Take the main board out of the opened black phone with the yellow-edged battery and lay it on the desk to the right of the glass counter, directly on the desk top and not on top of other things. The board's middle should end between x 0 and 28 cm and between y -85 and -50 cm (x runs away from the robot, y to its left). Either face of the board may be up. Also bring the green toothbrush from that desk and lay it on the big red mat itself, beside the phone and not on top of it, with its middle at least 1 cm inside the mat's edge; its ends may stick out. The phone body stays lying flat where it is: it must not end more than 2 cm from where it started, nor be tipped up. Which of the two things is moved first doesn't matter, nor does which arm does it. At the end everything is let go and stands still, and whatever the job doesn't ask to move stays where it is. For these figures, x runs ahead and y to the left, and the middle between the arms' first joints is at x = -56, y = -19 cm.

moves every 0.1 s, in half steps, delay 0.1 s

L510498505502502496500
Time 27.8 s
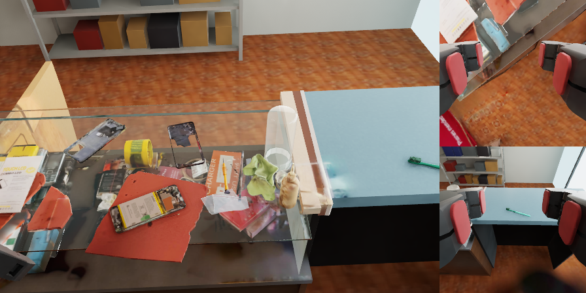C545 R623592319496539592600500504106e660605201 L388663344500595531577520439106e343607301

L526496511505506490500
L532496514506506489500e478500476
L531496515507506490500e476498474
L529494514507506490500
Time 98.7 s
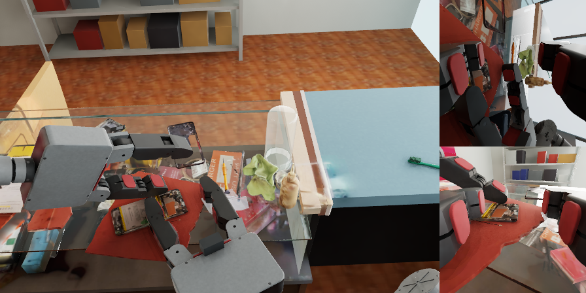C545 R472667377455509589589502545106e580656315 L467655388573550547554416506106e375657302

L502502496
L503502497
L503500497
L500498497
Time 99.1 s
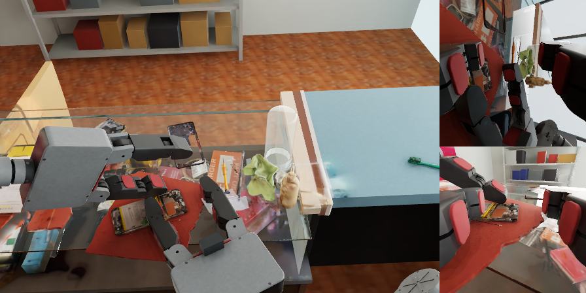C545 R472667377455509589589502545106e580656315 L467655388572550547555416506106e375657302

L500498497
L501496499
L503496497
L503496497
L500496497
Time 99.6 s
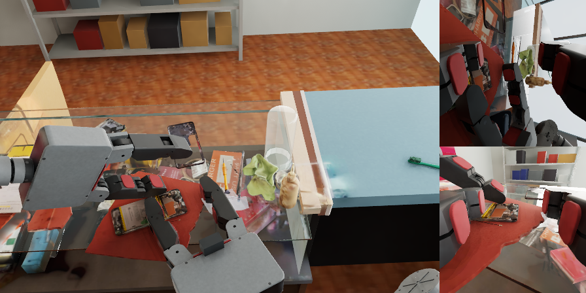C545 R472667377455509589589502545106e580656315 L467655388572551547555417506106e375657303

L502494496
L503492497
L503492497
L503496497
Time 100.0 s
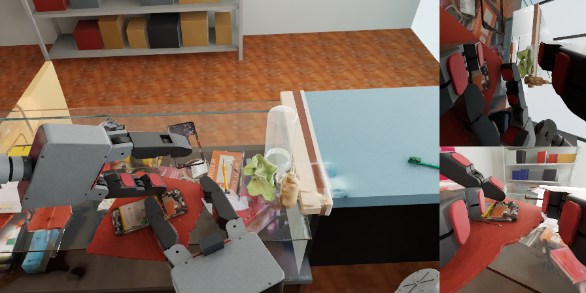C545 R472667377455509589589502545106e580656315 L467653387572551547555417506106e375656303

hold
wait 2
L500496497
L500492497
L503490497
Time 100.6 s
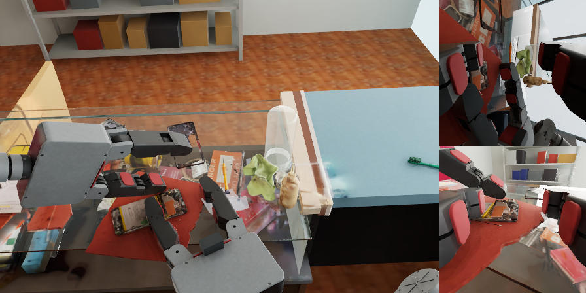C545 R472667377455509589589502545106e580656315 L467652387572551547555416506106e375655304

L503488497
L504488496
L504490496
L503490497
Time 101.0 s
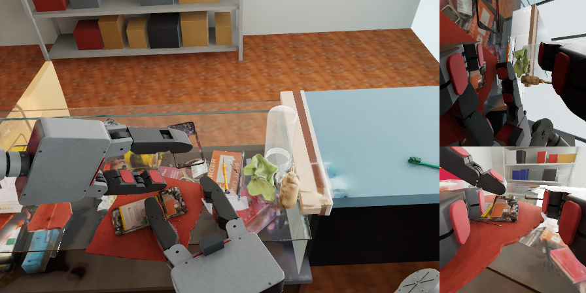C545 R472667377455509589589502545106e580656315 L468650387572550547554416506106e375654305

L503488494
L503488494
L503490494
L502494496
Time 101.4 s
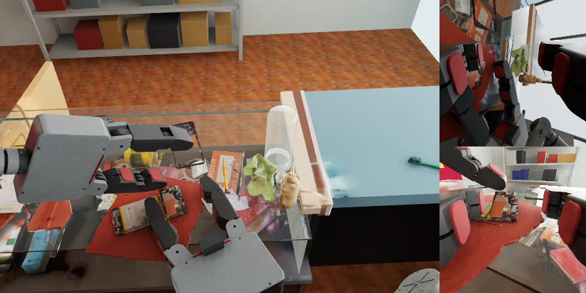C545 R472667377455509589589502545106e580656315 L468647386572550547554416506106e376652307

hold
hold
hold
R503498500
R504498502
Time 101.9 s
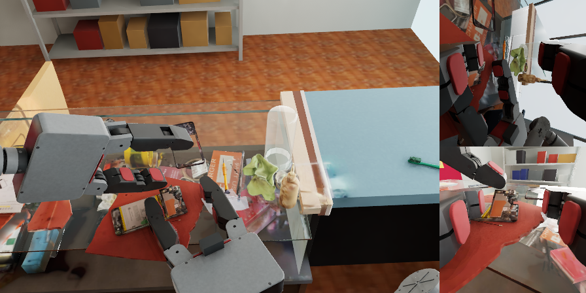C545 R473667377455509589589502545106e580656315 L468647386573550547554416506106e376652307

R501500501500500500495
R501500501500500500495
R501498501500500500493
R497498500501500501491
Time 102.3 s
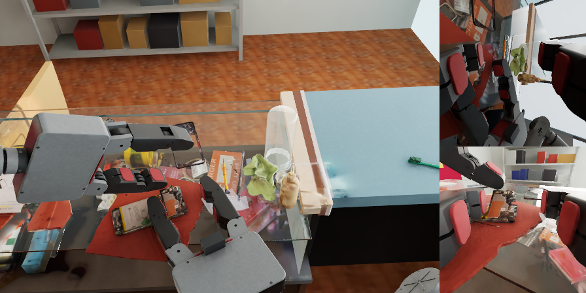C545 R473667377455509589589501545096e581656315 L469647385573551547554416507106e376652307

R494500497501500501495
R493500495500500500491
R492498497500500500493
R492500497
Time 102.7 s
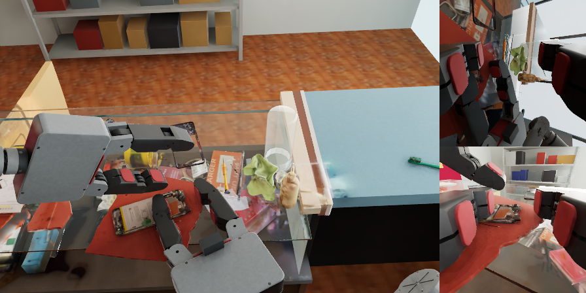C545 R472667377456508589590501544074e580656315 L469647385573551546554416507106e376652307

R494500497499500501506
R494498497499500501494
R493500498500500500495
R493500498500500500506
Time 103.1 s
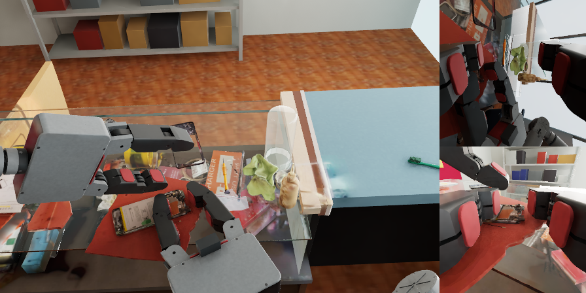C545 R471667376456509589590501544062e578656314 L469647385573551546554416507106e376652307

R493498495499500501496
R493500495499500501492
R496502498500500500506
R494500500501500501496
